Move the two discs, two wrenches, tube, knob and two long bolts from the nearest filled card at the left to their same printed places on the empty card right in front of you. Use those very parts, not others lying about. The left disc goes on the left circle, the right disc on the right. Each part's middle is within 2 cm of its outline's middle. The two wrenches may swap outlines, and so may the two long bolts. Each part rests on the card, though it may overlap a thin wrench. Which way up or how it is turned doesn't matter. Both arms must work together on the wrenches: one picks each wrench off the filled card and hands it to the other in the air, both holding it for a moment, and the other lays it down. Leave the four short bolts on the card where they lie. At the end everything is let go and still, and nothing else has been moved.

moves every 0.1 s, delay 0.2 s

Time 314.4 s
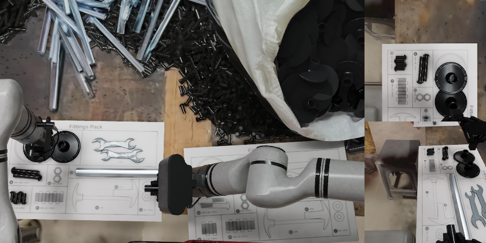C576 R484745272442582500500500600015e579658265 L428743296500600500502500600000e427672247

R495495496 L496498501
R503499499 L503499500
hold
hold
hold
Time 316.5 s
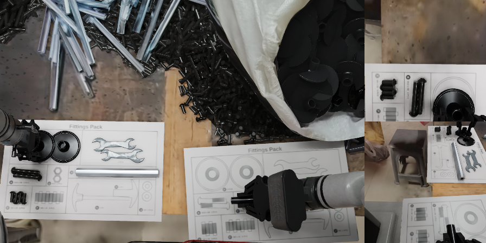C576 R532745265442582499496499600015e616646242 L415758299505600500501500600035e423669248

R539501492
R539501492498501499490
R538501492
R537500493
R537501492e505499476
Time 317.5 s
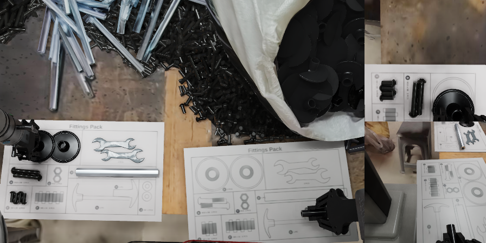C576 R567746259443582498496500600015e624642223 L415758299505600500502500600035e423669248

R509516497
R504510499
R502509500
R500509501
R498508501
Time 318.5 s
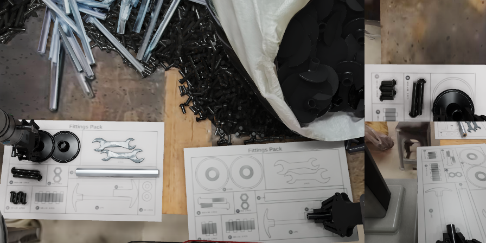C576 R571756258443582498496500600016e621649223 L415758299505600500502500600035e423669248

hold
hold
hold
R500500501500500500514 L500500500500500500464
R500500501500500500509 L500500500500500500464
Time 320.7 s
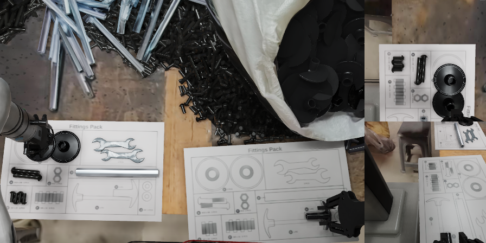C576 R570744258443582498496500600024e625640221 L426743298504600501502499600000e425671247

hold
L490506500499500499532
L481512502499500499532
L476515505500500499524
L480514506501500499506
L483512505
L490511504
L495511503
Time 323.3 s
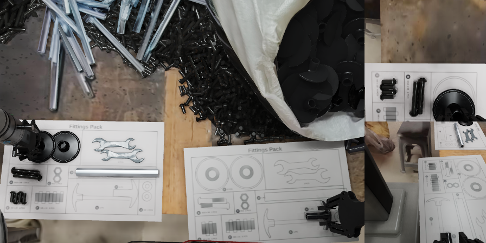C576 R570744258443582498496500600024e625640221 L415758299506600499502501600019e423669249

L499500500500500500482
L500500500500500500482
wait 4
L500495500
L500490500
L499493500
L499498499
hold
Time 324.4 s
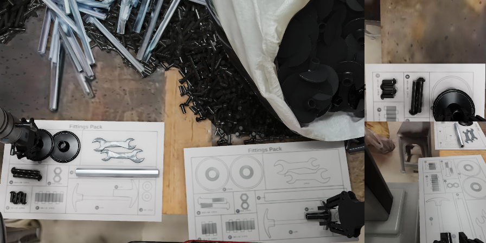C576 R570744258443582498496500600024e625640221 L415755299506600500503500600019e422668249

hold
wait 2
L501486500
L501472500
L513473498
L525481494
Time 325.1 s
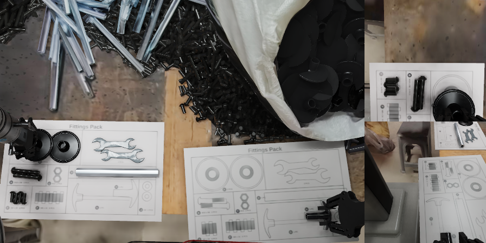C576 R570744258443582498496500600024e625640221 L415750299506600500502500600019e423669249

L533486491
L534493491
L536499491
L538502491499501501490
L527501494
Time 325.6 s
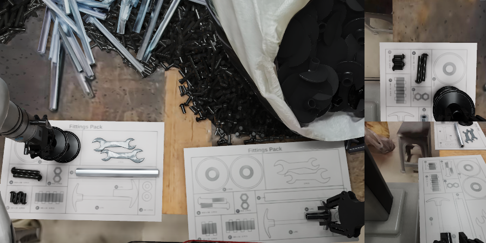C576 R570744258443582498496500600024e625640221 L430743297506600500502500600019e427672247

L527501494
L531500494e508505496
L539501492e508504497
L526500495
L526500494500500500490
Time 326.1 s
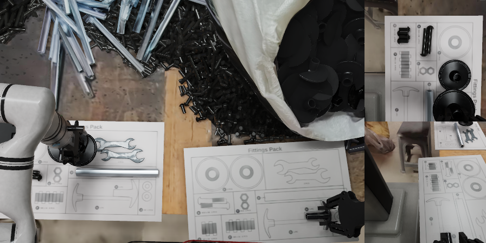C576 R570744258443582498496500600024e625640221 L446743294504600499502501600019e434675246

L532500494
L540500493e510501503
L527500495e499498504
L525499497501501501490
L529499496
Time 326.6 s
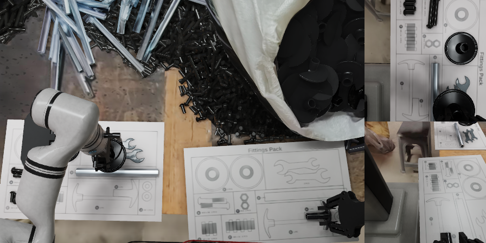C576 R570744258443582498496500600024e625640221 L460743291505600499502501600019e439677246

L540499494
L527499495e504496508
L528500495e502495511
L529499497
L538499495500501500490
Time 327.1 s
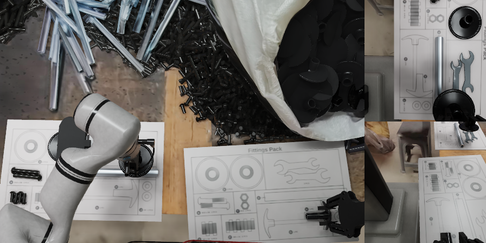C576 R570744258443582498496500600024e625640221 L474743288503600499501501600019e444676249

L528499495
L528499495e510494511
L531500494501501501490e512492513
L537499495
L527499496
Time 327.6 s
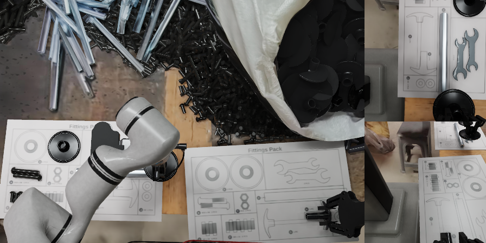C576 R570744258443582498496500600024e625640221 L489743286502600499501501600019e451674253

L528499495500501501490
L532500495e518486516
L541499493e519482520
L527499497
L519507499
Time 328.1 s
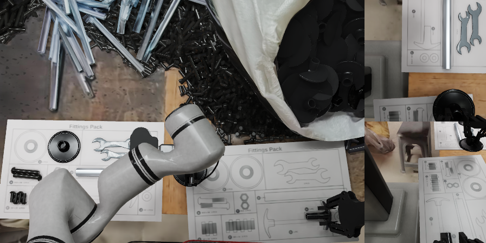C576 R570744258443582498496500600024e625640221 L506743283501600499501501600019e459670258

L516515497
L517514496
L512510498
L507509500
L504510500e501493507
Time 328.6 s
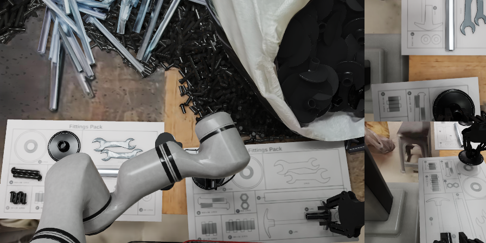C576 R570744258443582498496500600024e625640221 L513748282501600499502501600019e463665262

L502509500e500492508
L501506502
L500507502
L501508500
L501508499e502493506
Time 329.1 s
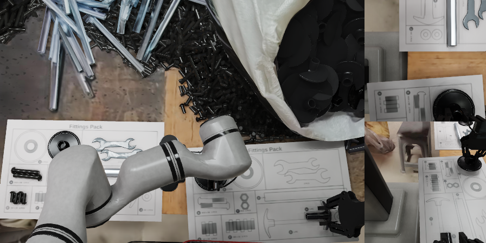C576 R570744258443582498496500600024e625640221 L513753282501600499502501600019e464663264

L501505500e501491508
L501500503
L500500502
hold
hold
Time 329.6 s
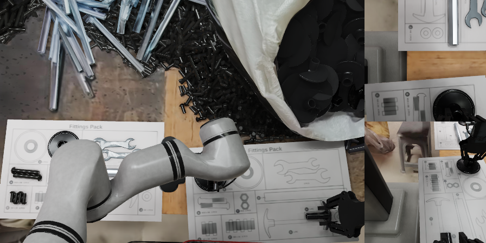C576 R570744258443582498496500600024e625640221 L513755282501600499502501600019e464662266

R492498506500500500520 L501500501500500500514
R483496511500500501520 L501500501500500500508
R474494517501499501513 L501500500500500500506
R469494518500500501500
R470493518 Le500491507
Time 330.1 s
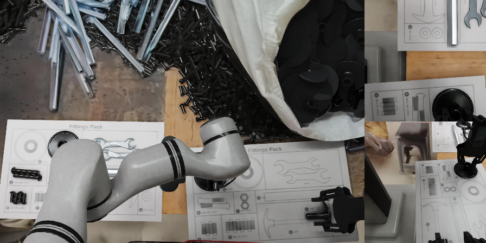C576 R565743261443582498497501600043e624640224 L514755282501600499502501600027e464661266

R471494518501499502500 L500491500e498487511
R469494519 L499481503
R468493518 L498480501
R468493518501499501500 L485486504
R469493519e489509520 L473491507
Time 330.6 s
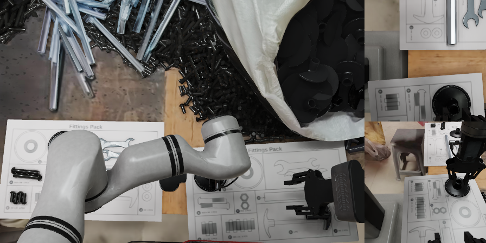C576 R550739270441581498498501600044e621642234 L514749282501600499502501600026e461658269

R469493518500500502500e488510519 L465495509
R469493516 L465501508
R471495517 L462507508
R470494519 L461510508
R481496511 L475506505
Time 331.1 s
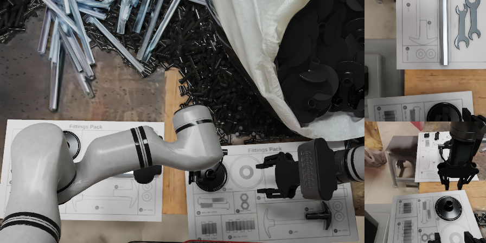C576 R535736279440580498499501600044e616644243 L500747285501600500503500600026e450657271

R486497507501499501500 L476506505
R488499506 L471508506
R485497508 L461510507
R491498506 L476506503
R496500503e498504500 L478506503
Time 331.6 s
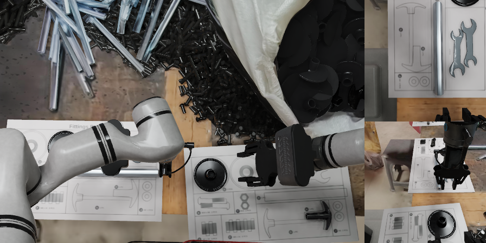C576 R527734283439579499499501600044e612645250 L485751289501600500503500600026e438657269

Re500504497 L477506503
L472507504
L478506503e487502493
L483505501e490503494
L485505500
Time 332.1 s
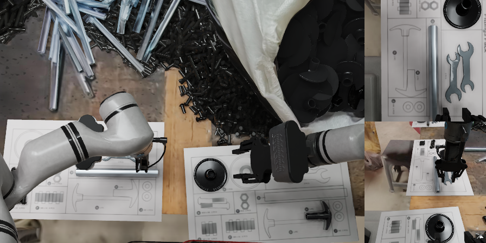C576 R526734284439579499498500600044e611646251 L475753292501600500503500600026e430657266

L488503500
L491503501
L492503500
L492502499
L492502499
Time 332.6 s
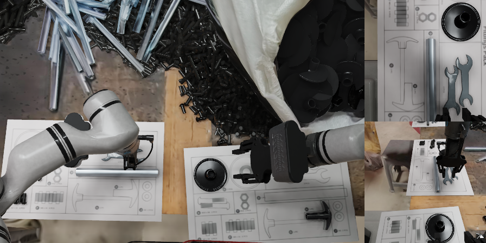C576 R526734284439579499498500600044e611646251 L470755293501600500503500600026e427658264

L493502499
L496502499
L498502498
L500501498
L500501497
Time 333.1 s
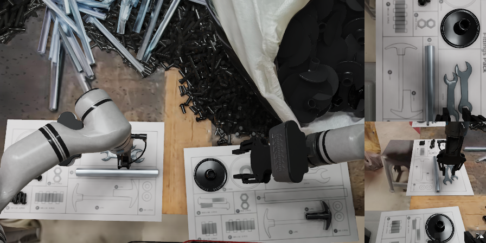C576 R526734284439579499498500600044e611646251 L467755294501600500502500600026e425658264

L500501497
L500501498
hold
hold
hold
hold
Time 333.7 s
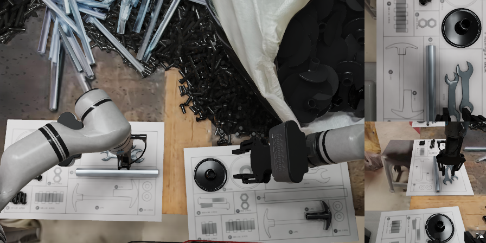C576 R526734284439579499498500600044e611646251 L467755293501600499502501600026e425657264

L493502500500500500492
L486505501500500500492
L483506500500500501494
L489504500
L494505500
L496507500
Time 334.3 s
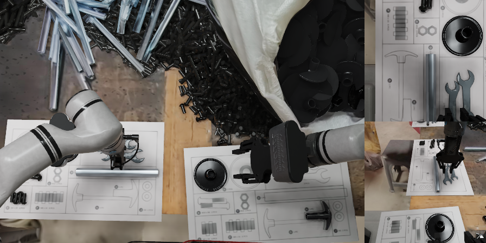C576 R526734284439579499498500600044e611646251 L462757293500600499502501600018e423657263

L496508500
L498508500
L499505499
L500505499
L500506500
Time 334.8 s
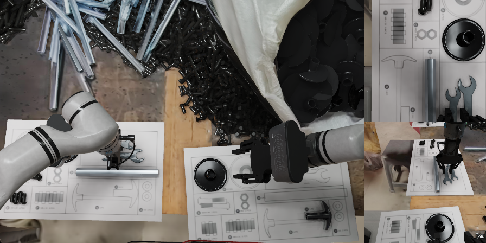C576 R526734284439579499498500600044e611646251 L461760294500600499502501600018e423658262

L500505499
L501502499
hold
hold
hold
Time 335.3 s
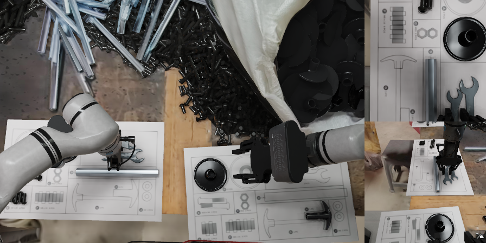C576 R526734284439579499498500600044e611646251 L461761294500600499502501600018e424659261

L500501499500501500481
L500502500500501500481
L500501500500500500487
L500501500500500500487
L500501500500500500487
hold
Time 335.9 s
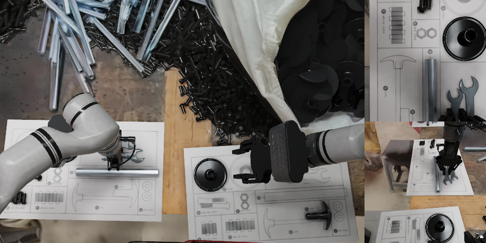C576 R526734284439579499498500600044e611646251 L461761294500600499503501600013e423658262

L500491499
L500480499
L503470499
L507466499
L509471499
L517482497500499500490
L528488494
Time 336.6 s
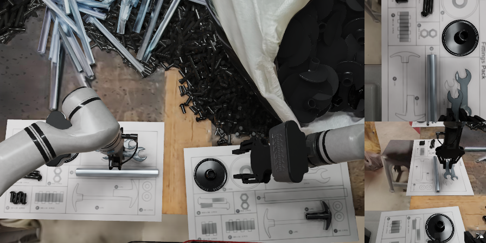C576 R526734284439579499498500600044e611646251 L464749293501600500503500600013e423655264

L533491493
L534493494500500500490e524509505
L534495494e528511504
L535497492
R494502501 L534496492500500499490
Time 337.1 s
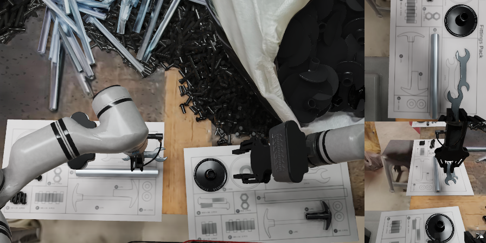C576 R526734284439579499498500600044e610647251 L479744290500600499500501600013e431655268

R487505502 L536495493
R484505503 L533496493500499500490
R480507504 L524497494
R478508505 L516498496
R478507504 L511498498
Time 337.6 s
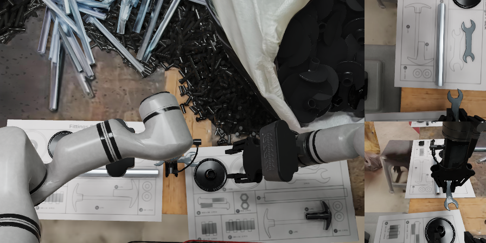C576 R521737285439579499499501600044e607649253 L494743287501600499498501600013e443657270

R482505503 L509498498
R486504502 L507499499
R489503502 L504499499
R491503502
R492503502
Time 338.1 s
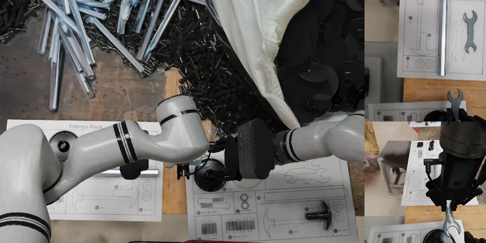C576 R513740286439579499498501600044e601652257 L498742287500600499499501600013e447657271

R492502502
R492502502
R492502502
R494501502e496505499
R497500501e499504498
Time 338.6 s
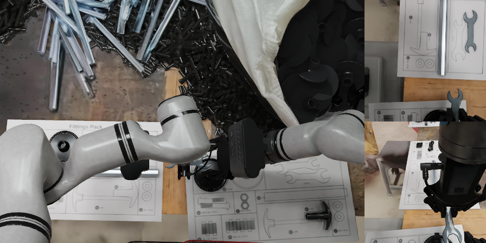C576 R509742287439579499498501600044e599653258 L498742286500600499499501600013e448657271

hold
hold
hold
R500501499500501501460
R500501499500501501460
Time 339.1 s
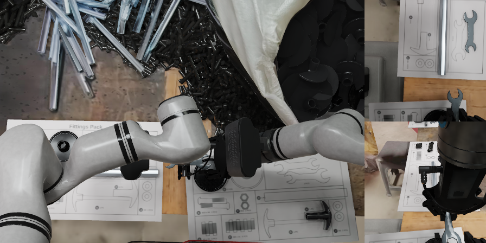C576 R508741287439579499498500600044e598654258 L498742286500600499499501600013e448657271

R499500500500500500469
R499499501500499500475
R499499501500500500475
R500499500500500500475
hold
